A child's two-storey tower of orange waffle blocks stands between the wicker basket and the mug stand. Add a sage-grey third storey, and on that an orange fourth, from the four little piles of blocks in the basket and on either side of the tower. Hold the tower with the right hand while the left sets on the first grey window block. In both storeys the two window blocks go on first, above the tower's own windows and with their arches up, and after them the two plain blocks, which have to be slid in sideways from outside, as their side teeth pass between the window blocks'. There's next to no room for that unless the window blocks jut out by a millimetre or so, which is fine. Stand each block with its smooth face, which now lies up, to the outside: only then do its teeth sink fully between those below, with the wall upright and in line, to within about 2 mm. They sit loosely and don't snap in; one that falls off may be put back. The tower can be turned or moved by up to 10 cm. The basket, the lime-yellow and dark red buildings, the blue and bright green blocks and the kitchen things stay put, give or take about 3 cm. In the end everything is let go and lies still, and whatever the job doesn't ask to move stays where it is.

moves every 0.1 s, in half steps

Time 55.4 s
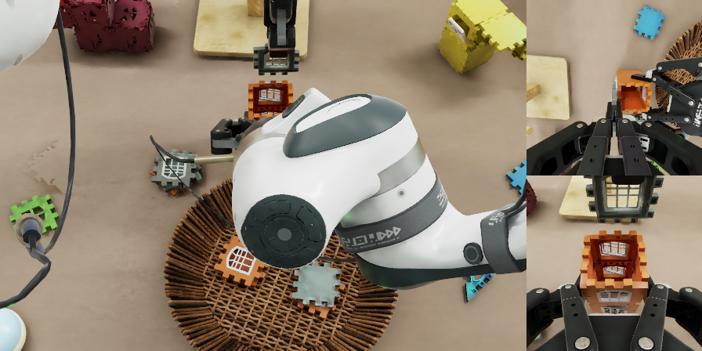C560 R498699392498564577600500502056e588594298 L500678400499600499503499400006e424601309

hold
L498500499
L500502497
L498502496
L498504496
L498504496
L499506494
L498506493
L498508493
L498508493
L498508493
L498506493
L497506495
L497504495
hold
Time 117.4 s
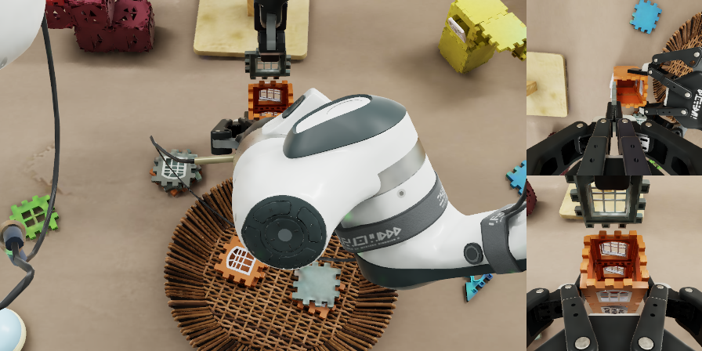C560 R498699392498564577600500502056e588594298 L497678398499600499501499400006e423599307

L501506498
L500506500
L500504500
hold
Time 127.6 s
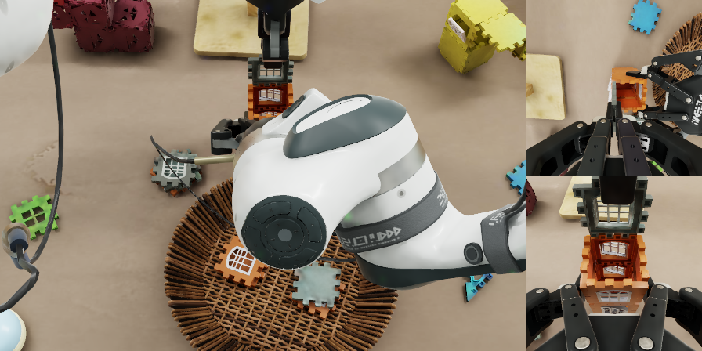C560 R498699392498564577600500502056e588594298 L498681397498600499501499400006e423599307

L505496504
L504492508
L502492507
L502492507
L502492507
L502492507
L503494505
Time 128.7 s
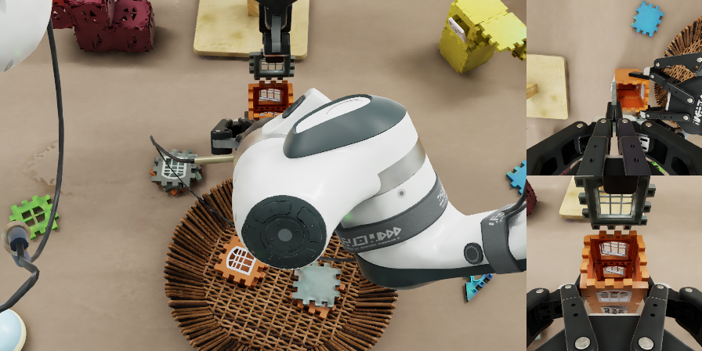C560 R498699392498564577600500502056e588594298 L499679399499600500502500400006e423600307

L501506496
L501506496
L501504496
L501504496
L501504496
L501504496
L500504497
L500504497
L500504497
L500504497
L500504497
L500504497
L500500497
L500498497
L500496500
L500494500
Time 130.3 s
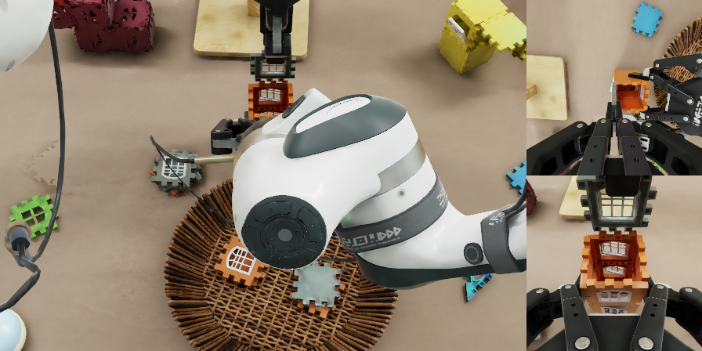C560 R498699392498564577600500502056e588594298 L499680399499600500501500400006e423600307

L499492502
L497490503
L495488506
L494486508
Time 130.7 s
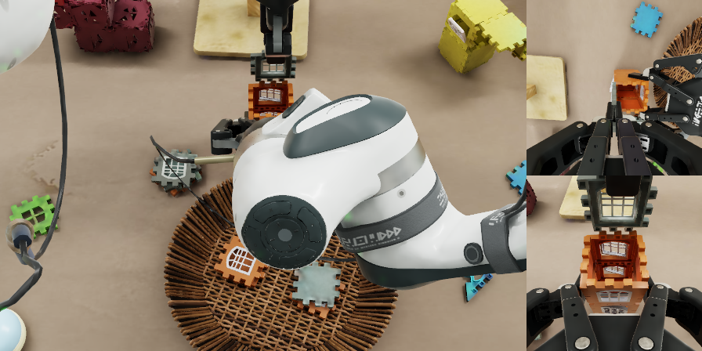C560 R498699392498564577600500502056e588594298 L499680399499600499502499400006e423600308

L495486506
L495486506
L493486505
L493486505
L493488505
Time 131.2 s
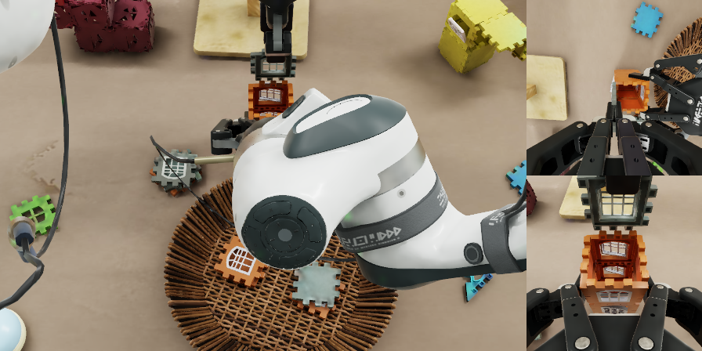C560 R498699392498564577600500502056e588594298 L499679399499600499502499400006e424600308

L493488505
L495490503
L495494503
L494496501
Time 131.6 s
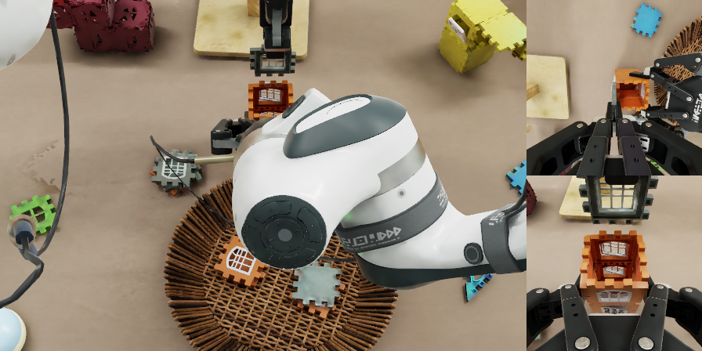C560 R498699392498564577600500502056e588594298 L499678399499600499501499400006e424600308

L494500501
L496500499
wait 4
L497502497
L498502496
L498504496
L498504496
L498504496
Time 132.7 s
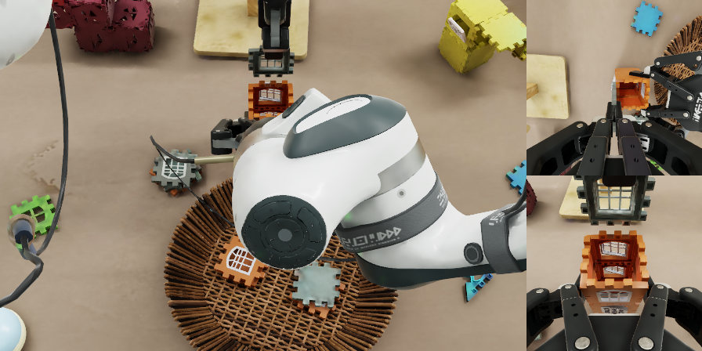C560 R498699392498564577600500502056e588594298 L499678399499600499501499400006e423600308

L498504496
L498504496
L498504496
L500502497
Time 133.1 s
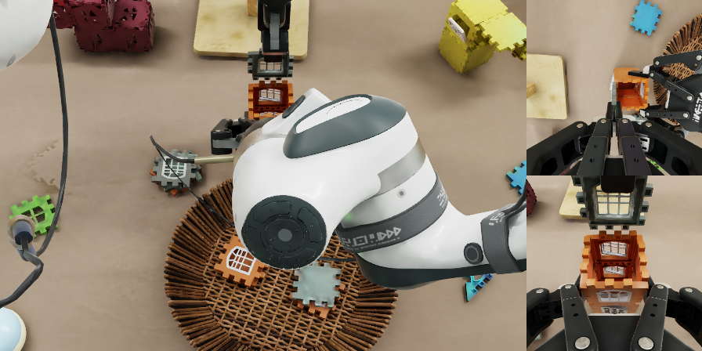C560 R498699392498564577600500502056e588594298 L498679399499600498501498400006e423600308

hold
hold
hold
hold
hold
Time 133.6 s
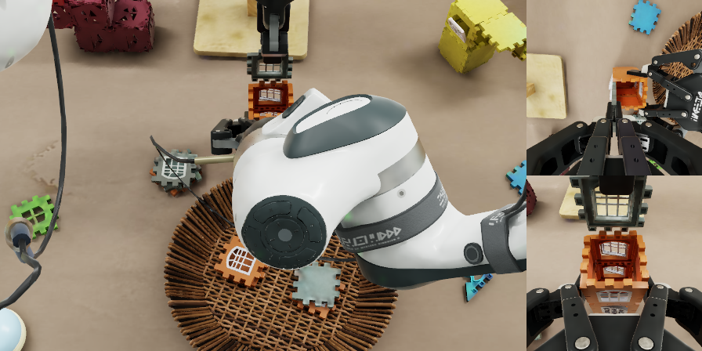C560 R498699392498564577600500502056e588594298 L498679398499600498501498400006e423600308

hold
hold
hold
hold
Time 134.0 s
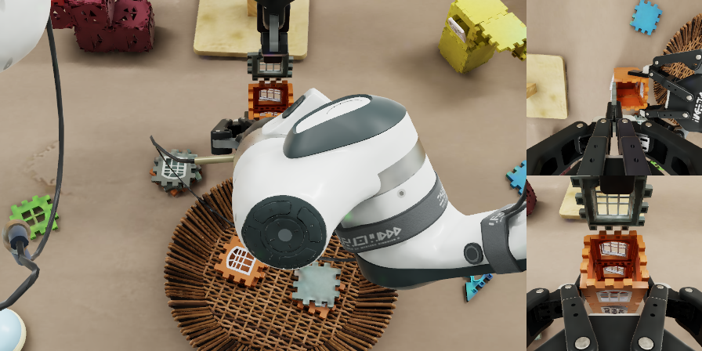C560 R498699392498564577600500502056e588594298 L498679399499600499501499400006e423600307

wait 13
L501502498
hold
L501504498
L501504498
L503506497
L503506497
L503506497
L503506497
L501506498
L501504498
L501504498
L501504498
L501504498
L501504498
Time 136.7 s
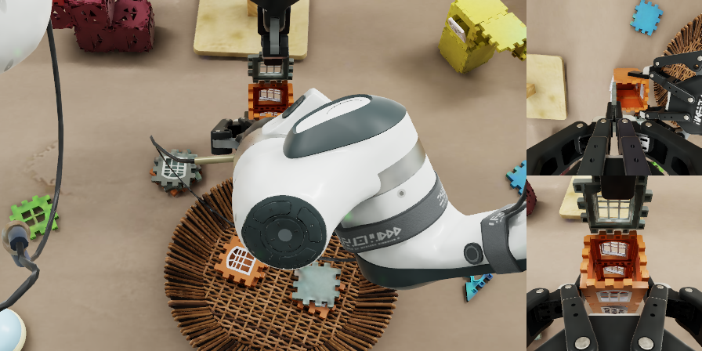C560 R498699392498564577600500502056e588594298 L498680398499600499501499400006e423600307

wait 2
L502496501
L502496501
L500496500
L499496502
L499496502
L499496502
L499496502
hold
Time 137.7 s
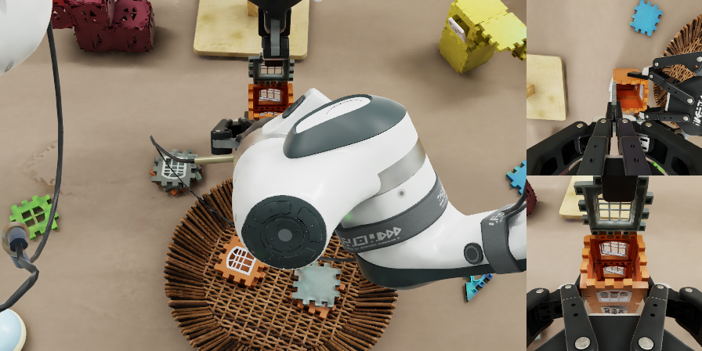C560 R498699392498564577600500502056e588594298 L499680398499600499501499400006e423600307

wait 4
L500502500
hold
L500504500
L500506500
L501506498
L501508498
L501508498
L501508498
L501508498
L501508498
L501508498
L501506498
L500506500
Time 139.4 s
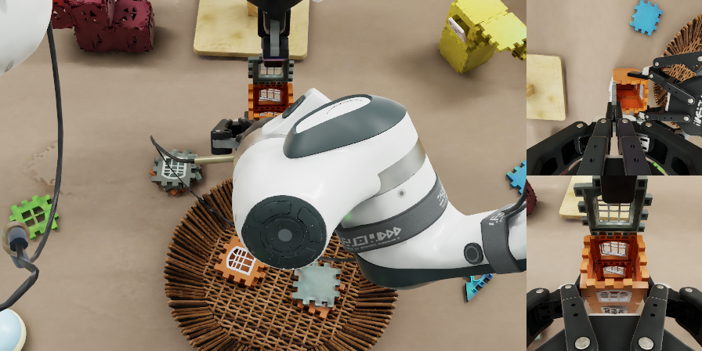C560 R498699392498564577600500502056e588594298 L498681398499600499501499400006e423600307

hold
hold
hold
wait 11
L500500500500500500522
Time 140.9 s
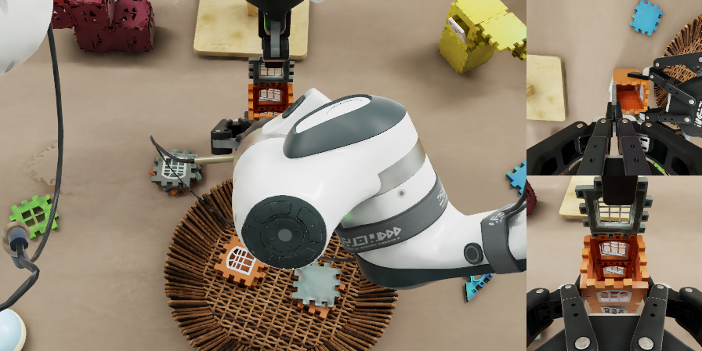C560 R498699392498564577600500502056e588594298 L499681398499600499501499400006e423600307

L500500500500500500522
L500500500500500500522
L500498500500500500510
hold
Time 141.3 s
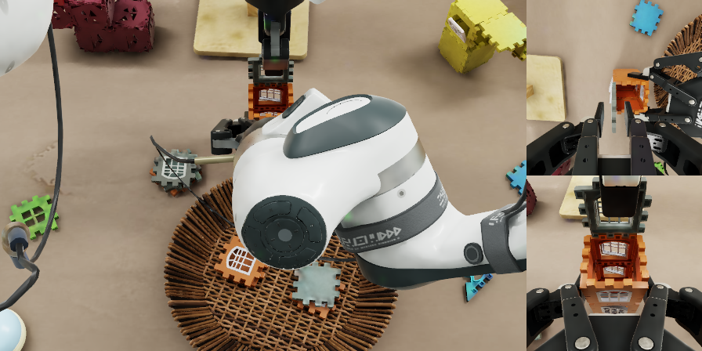C560 R498699392498564577600500502056e588594298 L499681398499600499501499400028e423600307

hold
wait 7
R500502500498500499532
R500502500498500499532
R500502500498500499532
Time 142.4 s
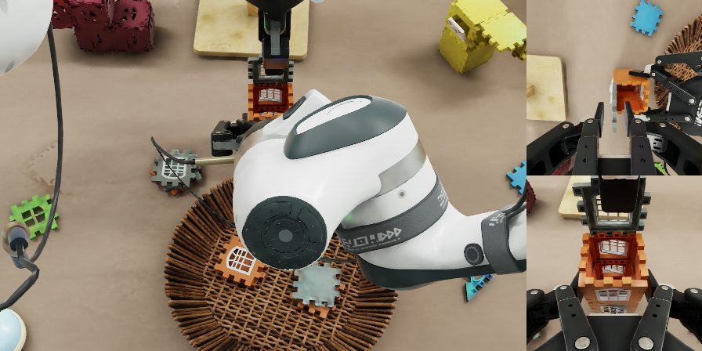C560 R499700392498565576600500502068e588594299 L499681398499600499501499400028e423600307

R499498502501500498525
R495486506503500500514
R494480508
R494478508
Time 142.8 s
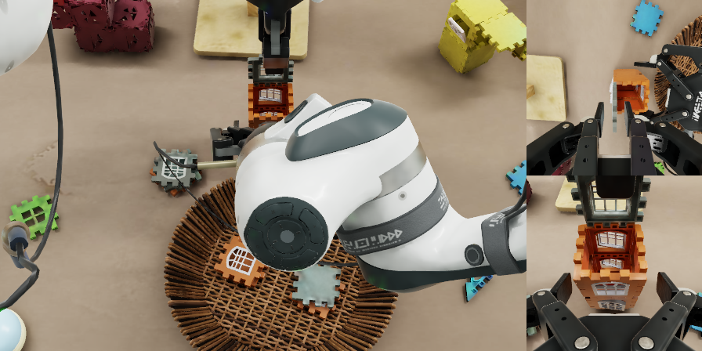C560 R499701391498566575600500502087e589595299 L499681398499600499501499400028e423600307

R494480508
R496484505
R500488503
R503492500
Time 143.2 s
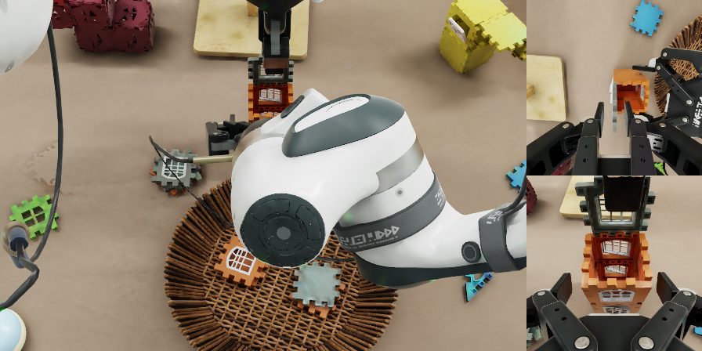C560 R498700392498565576600501502087e588595299 L499681398499600499501499400028e423600307

R503496500
R504498498
R504502498
R504504498
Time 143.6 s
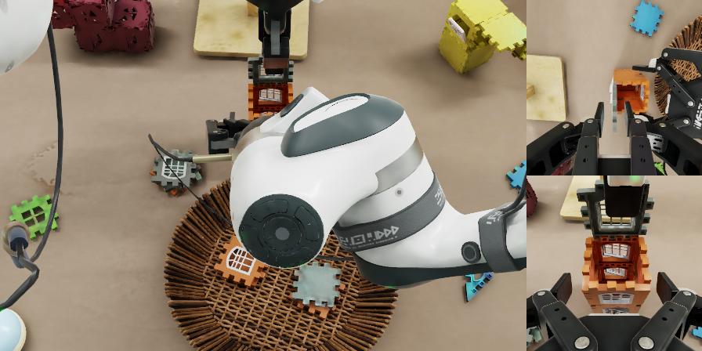C560 R498699392498564577600500502087e588595299 L499681398499600499501499400028e423600307

R503504497
R503504497
R503504497
R503504497
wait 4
R501496496 L498492499
R502492491 L498484499
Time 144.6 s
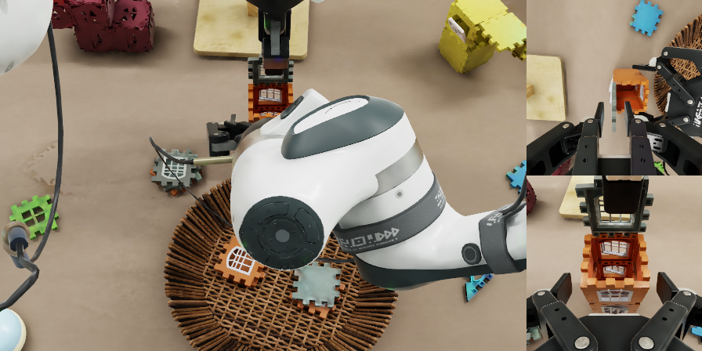C560 R498699392499564577600500502087e588594298 L499681398499600499501499400028e423600307

R502480478 L500458500
R503470466 L500436500
R505454447 L497406500500496500500
R508442434 L494384501501494498500
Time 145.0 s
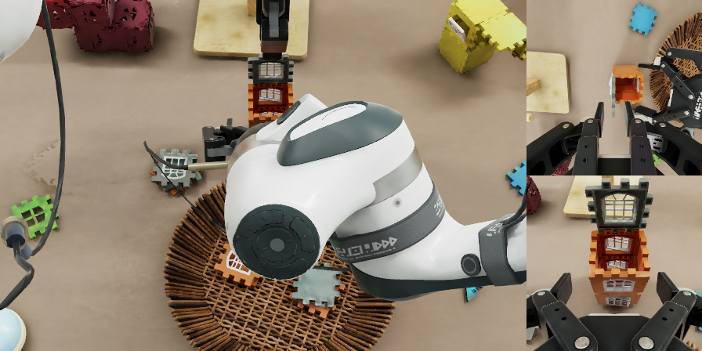C560 R497696387499565576600500501087e587591293 L498671398499600499502499400028e423599306

R511426418 L469370503501474498500
R514414405 L446364502503456497500
R518406398 L399372502501422498500
R522422424505498497500 L414414504500436497500
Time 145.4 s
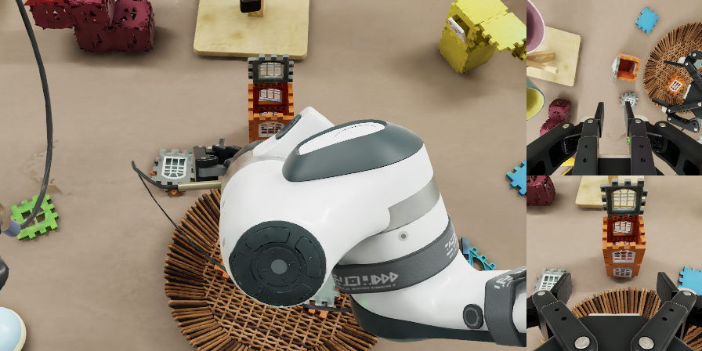C560 R496687373497569572600502502087e583584273 L489651398499600500525501403028e420595302

R526410422512500495500 L388424503500418497500
R524402424507500495500 L369448500500400497500
R518398416494500498500 L341462497500378497500
R499406429477498502500 L320482494498366499500
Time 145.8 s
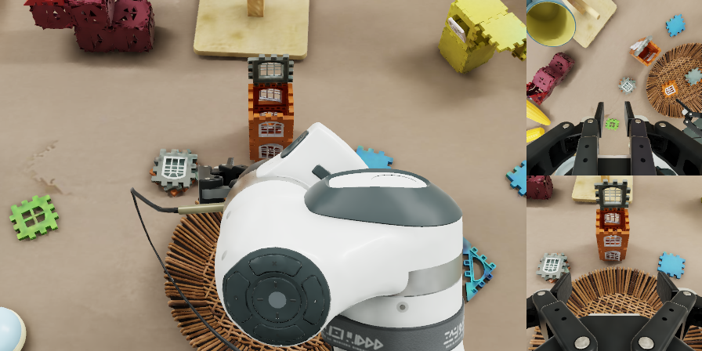C560 R498677362501571570600499500087e576582246 L470641400499600500568500427028e414590296

R484426445459498505500 L310496487498362499500
R462464468441500503485 L311506486500372500500
R436494486427500504485 L314510486501384498500
R402510499417500503485 L330512488504416498500
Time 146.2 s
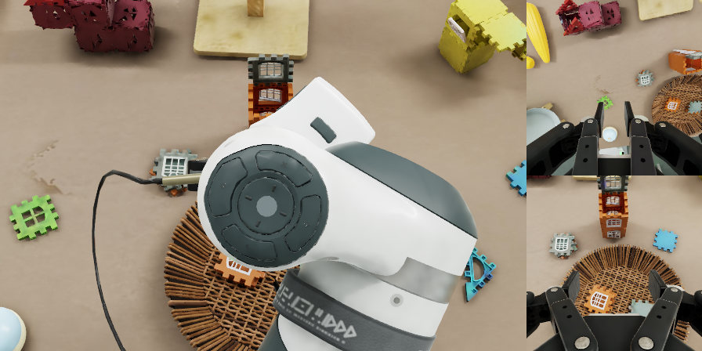C560 R496667354502585552600499497073e580581244 L440640399498600497598501481028e407585288

R377520507411500504500 L345512493505440497500
R362522515415500505500 L383512496505466497500
R354524522420502506500 L416512501507482495500
R362534541434502507500 L459512505508492496500
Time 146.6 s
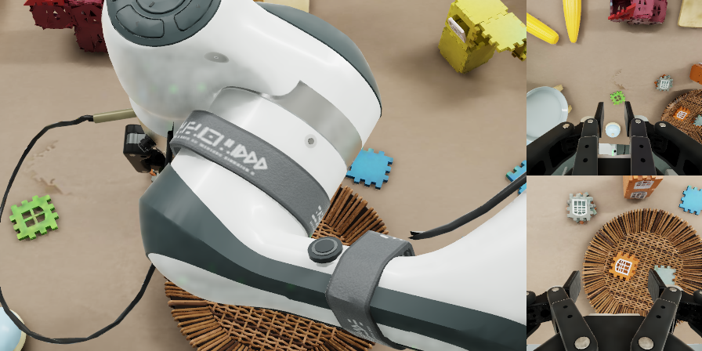C560 R481668352503598519600498496072e576584269 L421640397499600497600501501028e403583283

R370540559448502506500 L486512507508496496500
R400566589465504505500 L499510507507500498500
R428586614480504502500 L502508510507500498500
R457612626489506501500 L502508510507500498500
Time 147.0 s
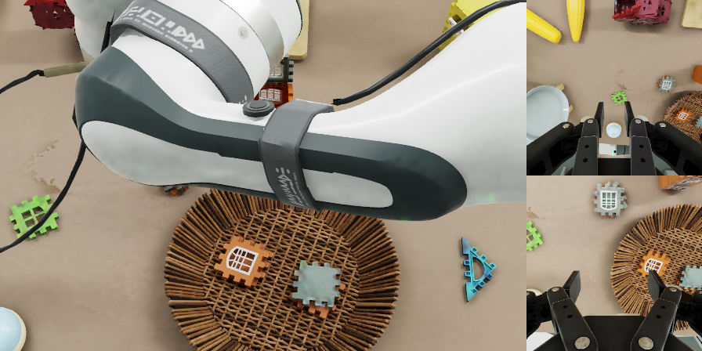C560 R469675361500600502600500497072e569595292 L420641397499600497600501501028e403582282

R476626626493506499500 L503506513507500498500
R487622612496504499500 L502506507
R488612602 L502504504
R486590582
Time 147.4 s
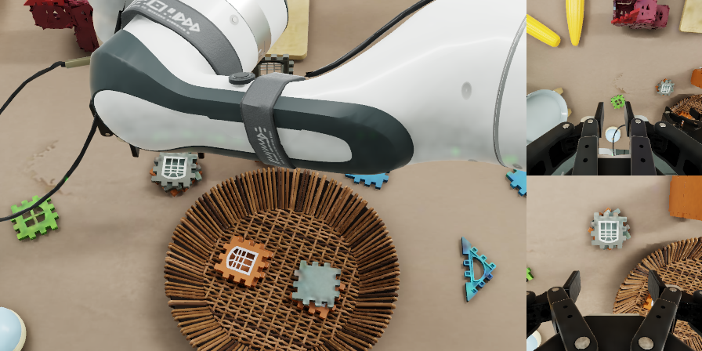C560 R469690373501600498600499495072e564605303 L420642398499600500600501502028e403582281

R486574567
R486552551
R488536539
R490524534
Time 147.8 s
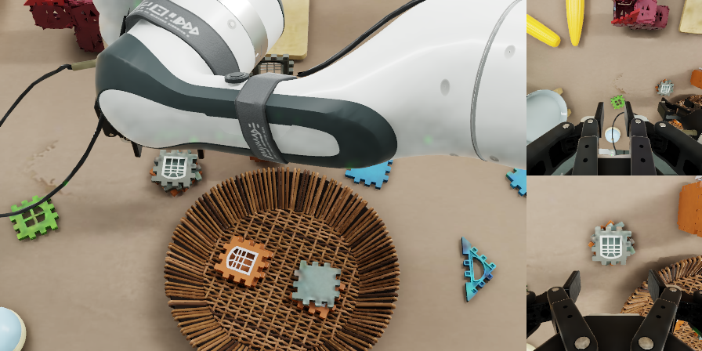C560 R468696377501600497600499495072e563609307 L420641398499600500600501502028e402582280

R492520532
R494520532
R494520532
R494520526
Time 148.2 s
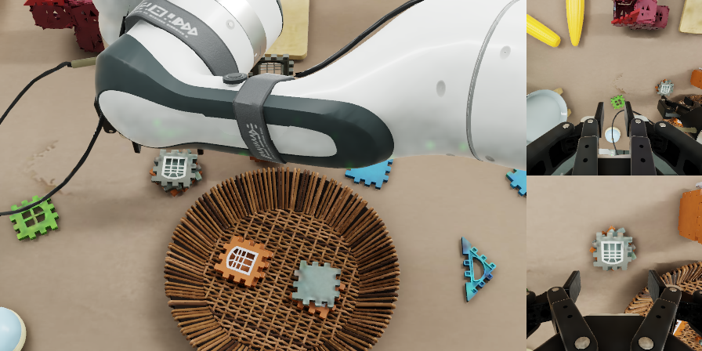C560 R468697379501600499600499495072e562610307 L420641398499600500600501502028e402582280

R495516519
R495510509
R497502503
hold
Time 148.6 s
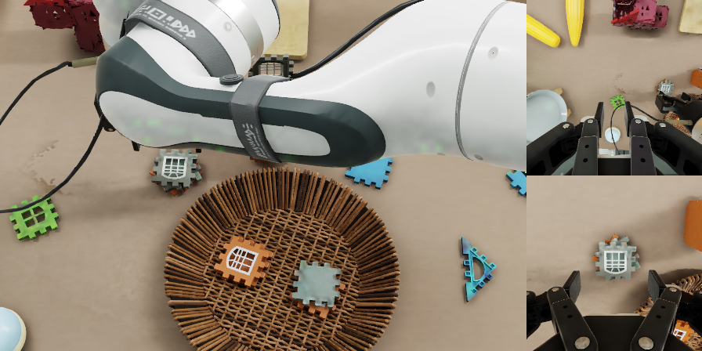C560 R467699381500600500600500495072e561612308 L420641398499600500600501502028e403582280

R501494498
R503496497
R505498497
R505498497
R505498497
R505498497
R505498497
R505498497
R505498497
R505498497
R505498497
R505498497
R505500497
R505500497
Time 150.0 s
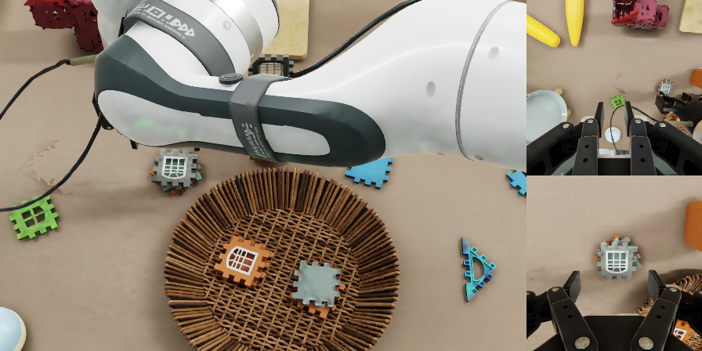C560 R467698381500600500600500495072e561612308 L420642398499600500600501501028e403582280

R505500497
R504500498
hold
hold
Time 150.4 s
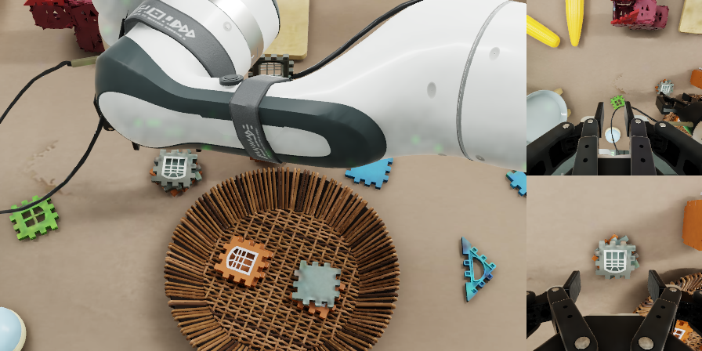C560 R467698381501600500600499495072e561611308 L420642398500600500600500501028e403582281

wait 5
R498510499
R498518499
R498536499
R497550500
R493560505
